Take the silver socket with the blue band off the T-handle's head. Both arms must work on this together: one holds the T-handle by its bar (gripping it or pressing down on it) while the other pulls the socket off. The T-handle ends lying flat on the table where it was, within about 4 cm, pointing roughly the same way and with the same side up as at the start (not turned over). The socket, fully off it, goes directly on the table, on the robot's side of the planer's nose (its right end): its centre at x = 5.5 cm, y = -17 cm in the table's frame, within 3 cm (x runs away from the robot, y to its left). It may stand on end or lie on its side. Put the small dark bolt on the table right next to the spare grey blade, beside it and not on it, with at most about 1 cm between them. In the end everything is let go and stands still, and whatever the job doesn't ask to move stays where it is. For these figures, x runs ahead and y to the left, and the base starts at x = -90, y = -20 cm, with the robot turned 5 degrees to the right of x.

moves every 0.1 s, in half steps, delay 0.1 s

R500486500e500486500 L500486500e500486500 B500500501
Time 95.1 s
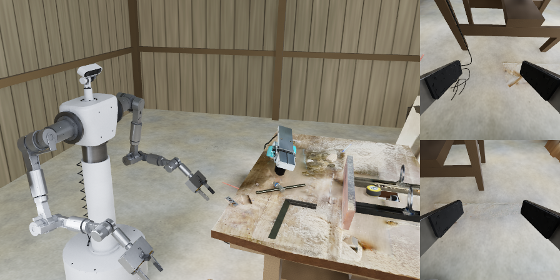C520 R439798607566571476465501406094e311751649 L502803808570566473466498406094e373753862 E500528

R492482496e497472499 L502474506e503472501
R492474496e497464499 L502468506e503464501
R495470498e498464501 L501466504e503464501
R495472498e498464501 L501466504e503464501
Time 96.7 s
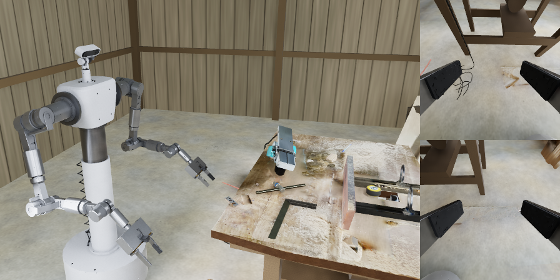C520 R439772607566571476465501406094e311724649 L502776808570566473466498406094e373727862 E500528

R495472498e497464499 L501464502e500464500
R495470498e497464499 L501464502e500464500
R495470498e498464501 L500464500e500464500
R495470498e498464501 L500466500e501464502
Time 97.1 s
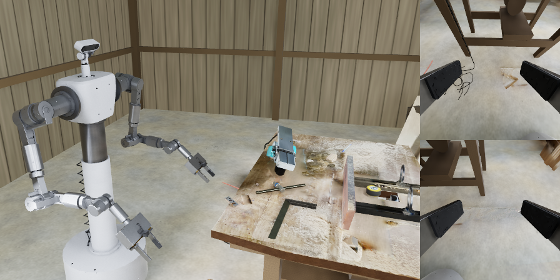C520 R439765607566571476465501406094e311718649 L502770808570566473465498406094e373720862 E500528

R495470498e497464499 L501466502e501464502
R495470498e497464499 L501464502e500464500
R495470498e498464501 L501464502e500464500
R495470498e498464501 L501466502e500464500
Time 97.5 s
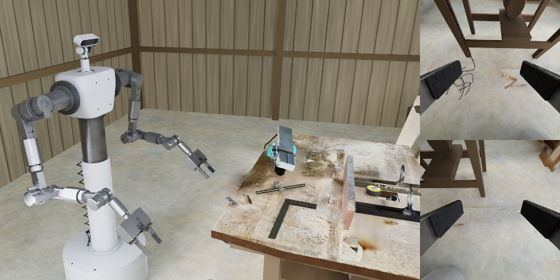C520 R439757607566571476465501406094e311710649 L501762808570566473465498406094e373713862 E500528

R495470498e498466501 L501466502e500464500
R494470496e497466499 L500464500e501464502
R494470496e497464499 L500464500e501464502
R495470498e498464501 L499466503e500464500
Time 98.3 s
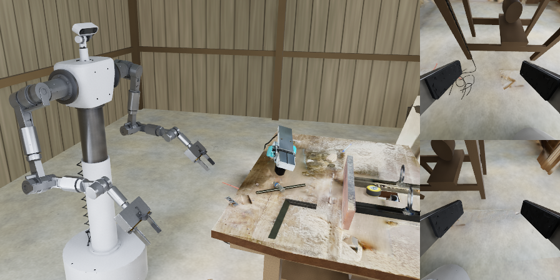C520 R439744607566571476465501406094e311697649 L501749808570566473465498406094e373699862 E500528

R495470498e498464501 L501464502e501464502
R495470498e497464499 L501464502e501464502
R495470498e497464499 L500466500e500464500
R495472498e498466501 L500466500e500464500
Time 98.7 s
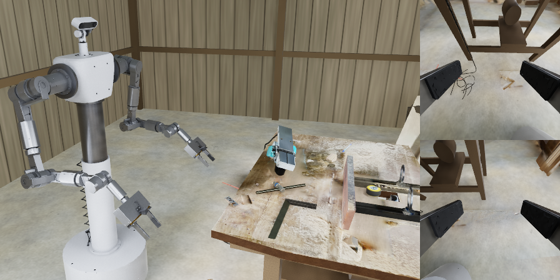C520 R439737607566571476465501406094e311690649 L501742808570566473465498406094e373692862 E500528

R495472498e498466501 L501464502e500464500
R493478498e497470499 L501470502e500470500
R495490498e497484499 L501484502e501484502
R495500498e500496500 L500496500e501496502
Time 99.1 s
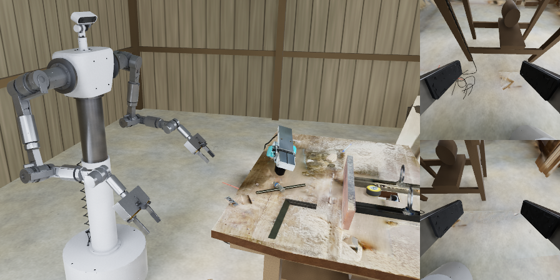C520 R439731607566571476465501406094e311684649 L501736808570566473465498406094e373687862 E500528

R495506498e498500501 Le500500500
R495506498e497500499 Le500500500
R495506498e497500499 Le500500500
R495504498
R497502499
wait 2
R498492518500496500500 L491490488503504503500
R496482536501492502500 L484480474507508506500
R495464568499486503500 L471462449510514511500
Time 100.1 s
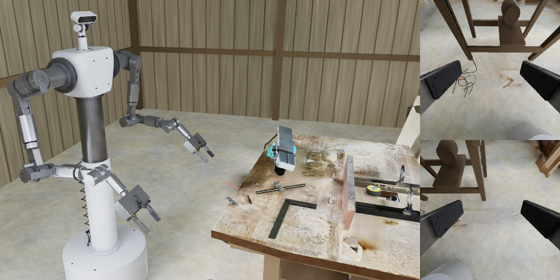C520 R439730608566571477466501406094e311684649 L500735807568568473464500407094e375686861 E500528

R494452594499480503500 L457448430514520516500
R491448610501478504500 L453440417517522517500
R491444614501478504500 L451438414518524519500
R492442618499476503500 L450434410518524519500
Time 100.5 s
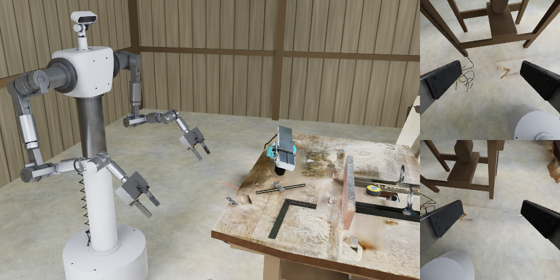C520 R437720628567573486480500402094e310685652 L491725793556578473450505413094e385685856 E500528

R492442616499476503500 L450434412518524519500
R492442616501476504500 L450434410518524519500
R493440615501476504500 L450432412518524519500
R493440615499476503500 L450432410518524519500
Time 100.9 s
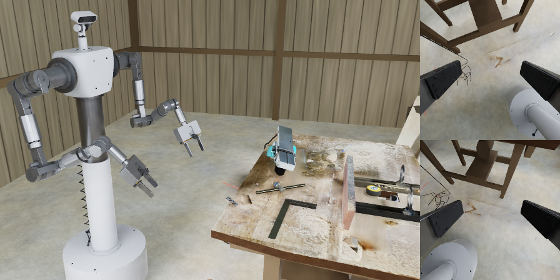C520 R435708653566575498498499400094e313685658 L480711774539589476435508425094e401680839 E500528

R493440615499476503500 L450432410520526518500
R493440615501476504500 L450432410518526519500e580432411
R493438615501476504500 L450432412518524519500e580422415
R493438615501476502500 L449432414520524518500
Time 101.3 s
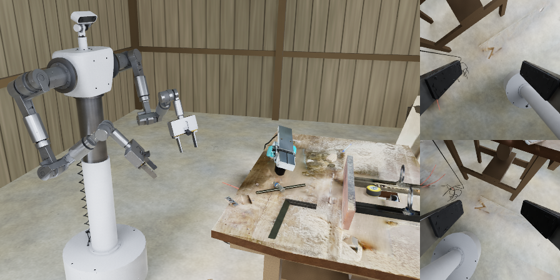C520 R433696678564577510516500401094e322684664 L468698755521596483421507439094e415668818 E500528

R493440615499476503500 L448430410518526519500
R494442611499476503500 L449434414518524519500e547404414
R494442606501478502500 L453438419517522517500e547398425
R497458578501484502500 L468452442511516513500
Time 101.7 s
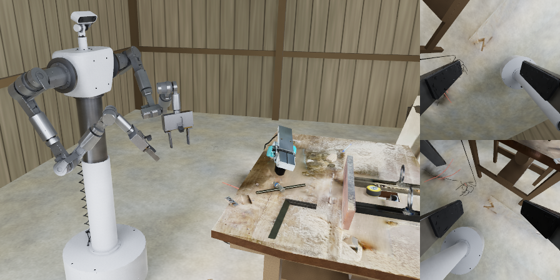C520 R431684701559578521533500406094e334680672 L457686738505600495411502455094e425651800 E500528

R498470552500488500500 L477466460507510508500
R498486524 L489484481503506503500e517468489
R500496506e510496492 L498494494e519486506
Re507498489
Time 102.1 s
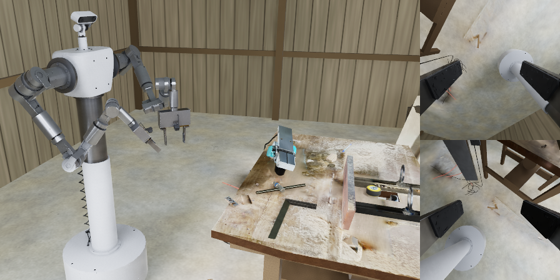C520 R431679711558578525540500408094e340678676 L453680731499600499408499462094e429640792 E500528

hold
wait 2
B505500499
B510501499
B515501498
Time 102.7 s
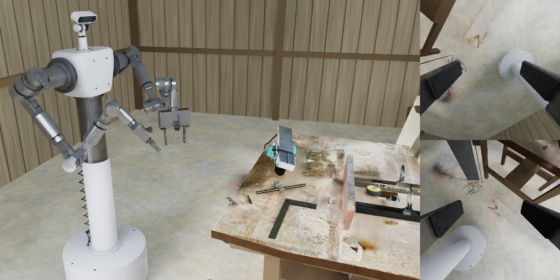C520 R431679711558578525540500408094e341678675 L453680731499600499408499462094e430640793 E500528

B518502498
B519502498
B519503498
B519503498
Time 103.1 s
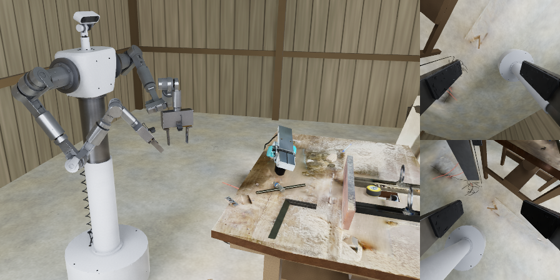C520 R435679710558578525540500408094e344678674 L457680729499600499408499462094e434640791 E500528

B519503498
B519503498
B519502497
B519502497
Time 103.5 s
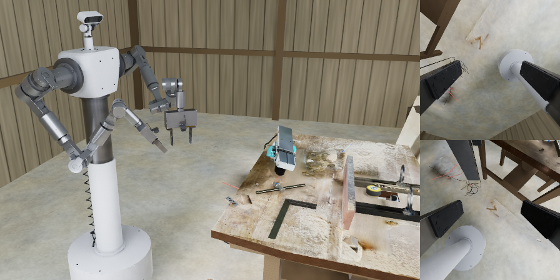C520 R440679708558578525540500408094e349678673 L462680728499600499407499462094e439640790 E500528

B519502497
B519503498
B519503498
B519503498
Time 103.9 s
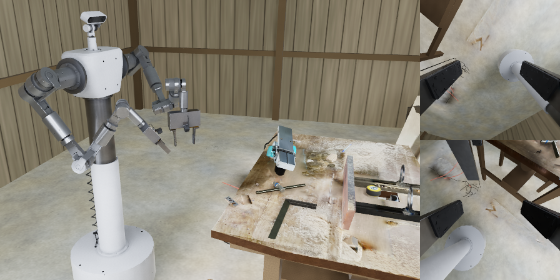C520 R445679706558578525539500408094e354678671 L467680725499600499407499463094e445640788 E500528

B519503497
B519503497
B519503497
B519502498
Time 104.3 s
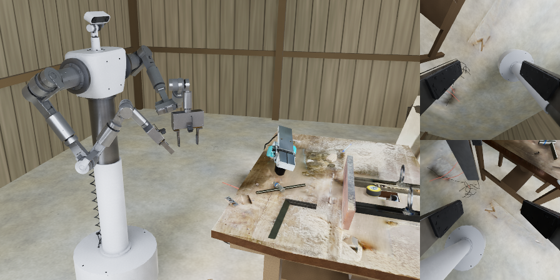C520 R449679705558578524539500408094e358678670 L471680724499600499407499463094e449640786 E500528

B519502498
B518502498
B518503497
B518503497
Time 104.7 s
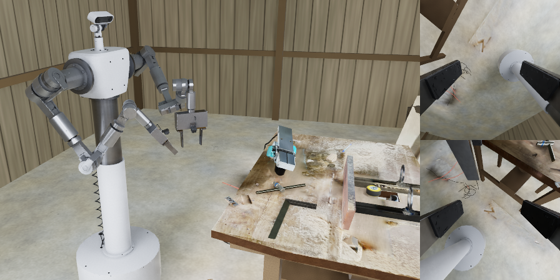C520 R453679703558578524538500408094e362678669 L476680722499600499407499463094e454640784 E500528

B519503497
B519503497
B519503498
B519503498
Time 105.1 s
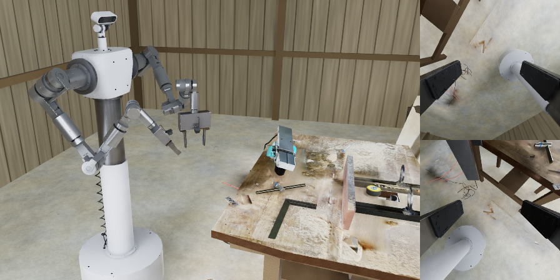C520 R458679701558578524538500407094e367678667 L481680720499600499407499464094e459640783 E500528

B519503498
B519502497
B519502497
B519502497
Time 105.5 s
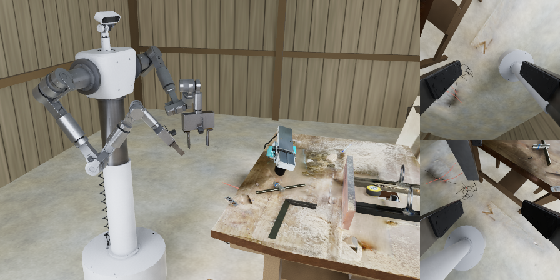C520 R463679699558578523537500407094e371678666 L486680718499600499407499464094e464640781 E500528

B519503498
B519503498
B519503498
B519503497
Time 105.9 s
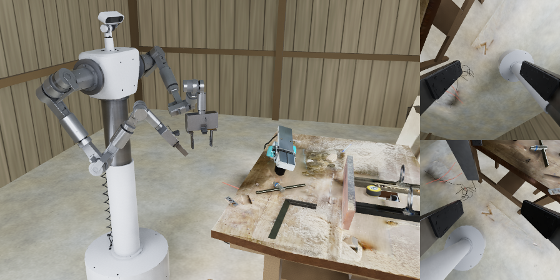C520 R467679697558578523537500407094e376678665 L490680716499600499406499465094e469640779 E500528

B519503497
B519503497
B519503498
B519502498
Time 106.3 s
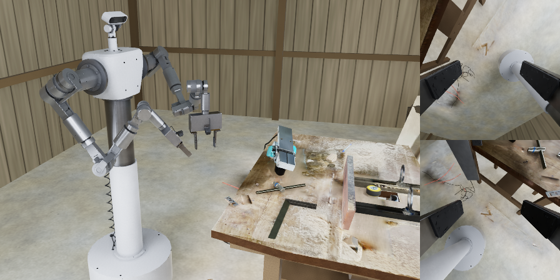C520 R472679696559578523537500407094e380678663 L495680714499600499406499465094e474640777 E500528

B519502498
B519502497
B518503497
B518503497
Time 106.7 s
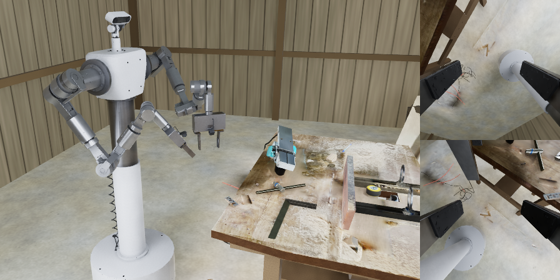C520 R476679694559578523536500407094e384678662 L499680712499600499406499465094e478640775 E500528

B518503498
B519503498
B519503498
B519503497
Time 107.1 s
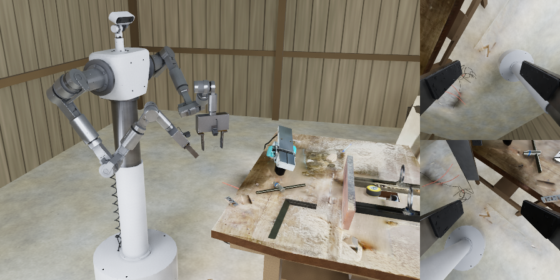C520 R480679692559578522536500407094e388678660 L503680711499600499406499466094e483640774 E500528

B519503497
B519502497
B519502498
B519502498
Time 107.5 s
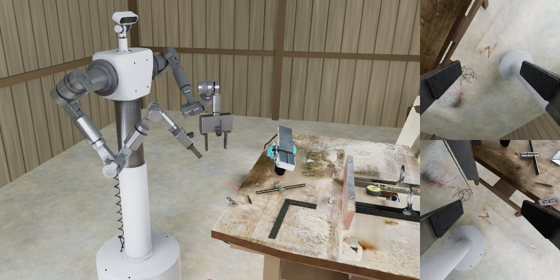C520 R485679690559578522535500406094e393678659 L508680708499600499406499466094e489640772 E500528

B519503498
B519503497
B519503497
B519503497
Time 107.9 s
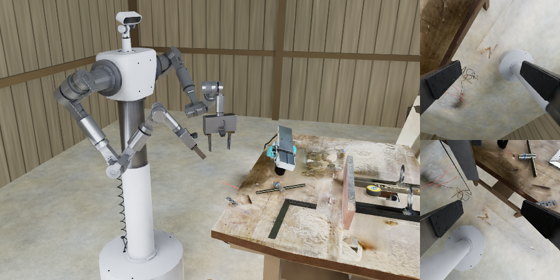C520 R489679688559578522535500406094e397678657 L513680707499600499406499467094e493640770 E500528

B519503498
B519503498
B519503498
B519503498
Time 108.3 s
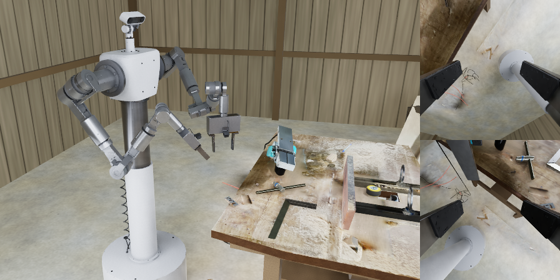C520 R494679686559578522535500406094e401678656 L517680705499600499406499467094e498640768 E500528

B519502497
B518502497
B518502497
B518503498
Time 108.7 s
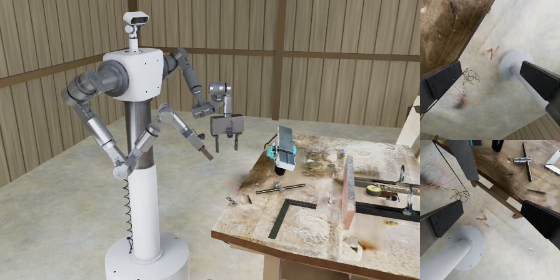C520 R498679684559578521534500406094e406678655 L522680702499600499405499468094e503640766 E500528

B519503498
B519503497
B519503497
B519503498
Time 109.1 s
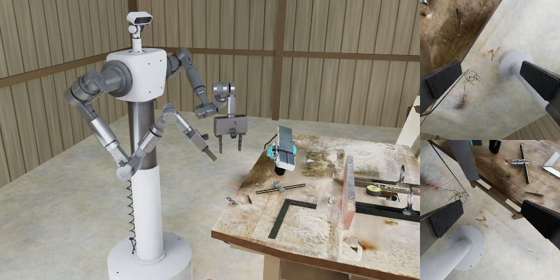C520 R503679683559578521534500406094e410678653 L526680701499600499405499468094e507640764 E500528

B519503498
B519503498
B519502497
B519502497
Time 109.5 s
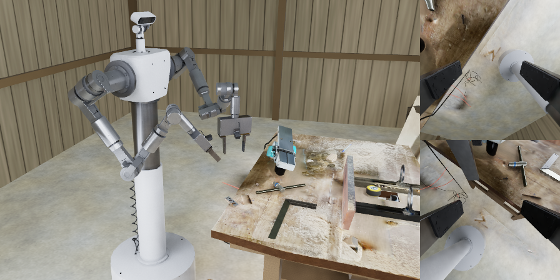C520 R508679680559578521533500406094e415678651 L531680698499600499405499468094e513640762 E500528

B519502497
B519503497
B519503498
B519503498
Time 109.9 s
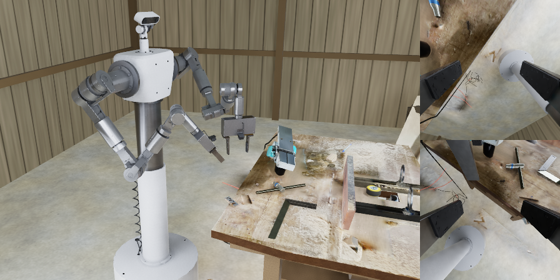C520 R512679678559578521533500406094e418678650 L535680696499600499405499469094e517640760 E500528

B519503498
B519503497
B519503497
B519502497
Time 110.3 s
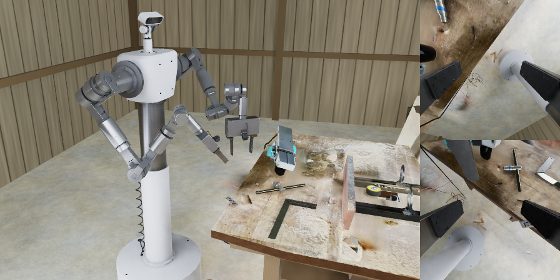C520 R517679676560578520532500405094e423678648 L540680694499600500405499469094e522640758 E500528

B519502498
B518502498
B518503498
B518503498
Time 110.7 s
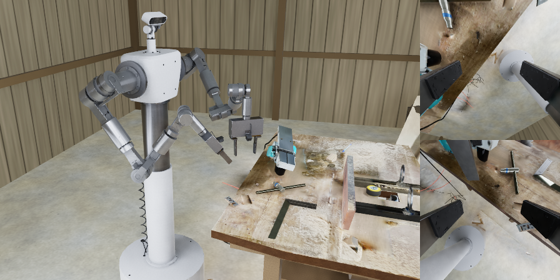C520 R520679675560578520532500405094e427678647 L544680692499600500405499470094e527640756 E500528

B519503497
B519503497
B519502497
B519502497
